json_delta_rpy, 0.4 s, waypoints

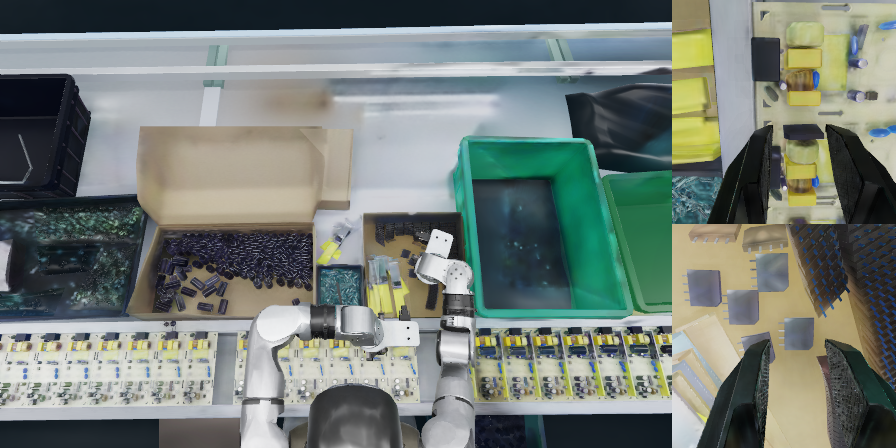R 369 -191 37, 26 -11 -96, -39 -92 0, 30. L 198 -76 73, 0 -28 -96, -100 1 0, 30. Camera 78 21 1006, 39 0 -92, -1 -100 -1

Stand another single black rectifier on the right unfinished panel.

{"right": {"position": {"x": 4.9, "y": -4.6, "z": -22.1}, "rotation": {"roll": 0.3, "pitch": -0.3, "yaw": 0.0}, "grip": 0.38}, "left": {"position": {"x": -0.2, "y": 0.0, "z": -0.2}, "rotation": {"roll": 0.0, "pitch": 0.0, "yaw": -0.1}, "grip": 0.36}}
